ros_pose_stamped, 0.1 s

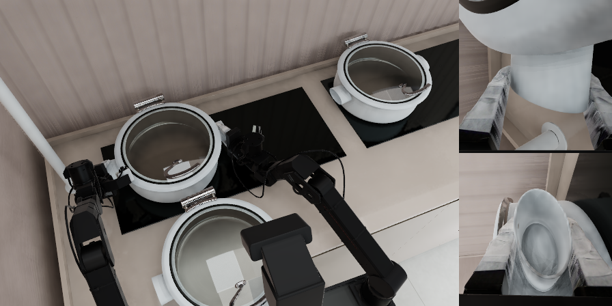R 612 -60 78, 93 34 -12, -13 -2 -99, 41. L 569 315 78, 74 -33 -58, -64 -10 -76, 59. Camera -111 148 1120, 51 -17 -84, -32 -95 0
right_pose: {position: {x: 0.6119, y: -0.0599, z: 0.0778}, orientation: {x: -0.609, y: 0.438, z: -0.370, w: 0.548}}
right_gripper: {position: 0.0415}
left_pose: {position: {x: 0.5688, y: 0.3148, z: 0.0781}, orientation: {x: -0.610, y: 0.648, z: -0.421, w: 0.177}}
left_gripper: {position: 0.0587}

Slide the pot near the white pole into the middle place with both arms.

right_pose: {position: {x: 0.6141, y: -0.1314, z: 0.0784}, orientation: {x: -0.598, y: 0.454, z: -0.388, w: 0.535}}
right_gripper: {position: 0.0000}
left_pose: {position: {x: 0.5736, y: 0.2362, z: 0.0772}, orientation: {x: -0.594, y: 0.665, z: -0.429, w: 0.147}}
left_gripper: {position: 0.0190}
